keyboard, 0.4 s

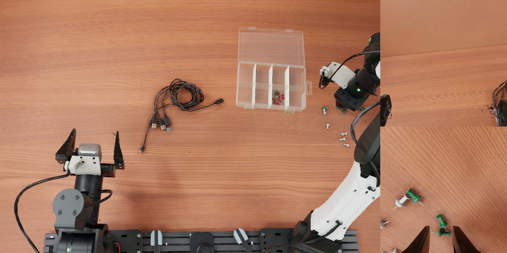R 418 844 332, 0 100 -2, 67 1 74, 21. L -224 708 199, 2 9 100, 99 13 -3, 93. Camera 881, -1 96 30, 100 1 0

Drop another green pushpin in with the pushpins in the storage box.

R> a1 r1 x1
